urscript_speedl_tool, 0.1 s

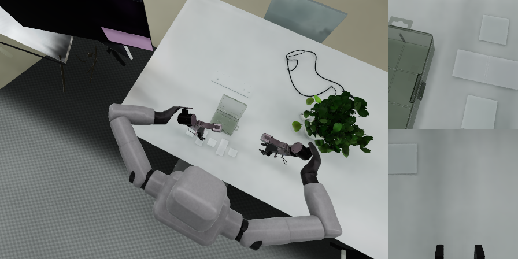R 402 1173 181, -42 88 21, 46 0 89, 32. L 62 1198 276, 41 91 -8, -23 2 -97, 67. Camera 1271, 0 97 24, 100 0 0

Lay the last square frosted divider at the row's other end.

speedl(in_tool([0.000, 0.000, 0.000, 0.00, 0.00, 0.00]), a=5) # right
rq_move(138) # right
speedl(in_tool([-0.171, -0.080, -0.116, 0.04, 0.09, -0.25]), a=5) # left
rq_move(11) # left
